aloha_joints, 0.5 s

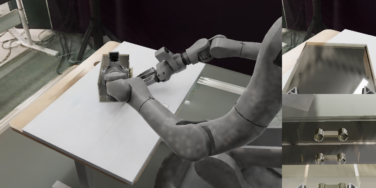R joints -65 -20 -5 -105 7 -28 22, 552 -140 23, 74 42 -53, 49 -87 -1, 47. L joints 35 18 26 -89 -8 28 -35, 620 -66 117, 52 -73 -45, -82 -58 0, 73. Camera 56 753 811, 36 -68 -64, -88 -48 1
[0.605, 0.318, 0.454, -1.559, -0.135, 0.482, -0.614, 0.61, -1.137, -0.351, -0.085, -1.836, 0.125, -0.485, 0.383, 0.39]

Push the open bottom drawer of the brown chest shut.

[0.604, 0.318, 0.458, -1.553, -0.130, 0.494, -0.610, 0.60, -1.086, -0.339, -0.106, -1.806, 0.115, -0.501, 0.375, 0.40]
